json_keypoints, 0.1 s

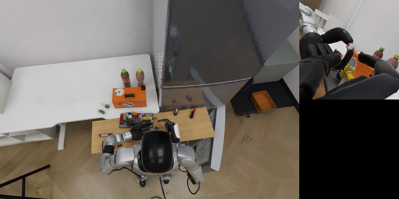R 213 -29 161, 38 91 17, 78 -41 48, 34, tips -19 98 189, -19 145 197, -18 101 111, -37 101 107, -57 105 101. L 231 11 173, 42 -65 63, 19 -61 -77, 16, tips 9 104 188, 12 136 192, 12 102 112, 31 108 109, 50 113 101. Camera -112 24 1120, 46 -1 -89, -3 -100 -1
{"right": {"points": [167.5, -137.9, 140.0, 191.8, -17.7, 148.2, 233.4, -39.8, 173.7], "thumb": [-18.9, 98.4, 188.8], "index": [-19.3, 145.4, 196.9], "middle": [-18.4, 100.5, 111.2], "ring": [-37.5, 101.3, 107.1], "little": [-56.8, 105.5, 101.4]}, "left": {"points": [179.8, 89.1, 98.1, 233.9, -0.4, 159.6, 227.2, 21.7, 187.2], "thumb": [9.5, 104.4, 187.5], "index": [11.5, 136.4, 192.0], "middle": [12.3, 102.0, 112.1], "ring": [31.4, 108.0, 109.3], "little": [49.6, 113.1, 101.0]}}

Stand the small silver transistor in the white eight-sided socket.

{"right": {"points": [167.6, -137.8, 140.0, 191.2, -17.2, 147.7, 234.2, -40.0, 174.1], "thumb": [-18.9, 99.0, 188.5], "index": [-19.2, 144.5, 196.6], "middle": [-18.4, 100.6, 111.1], "ring": [-37.6, 101.2, 107.3]}, "left": {"points": [169.7, 72.5, 87.2, 228.6, -3.6, 159.7, 224.9, 9.9, 174.0], "thumb": [9.5, 103.7, 187.9], "index": [11.5, 136.3, 192.0]}}
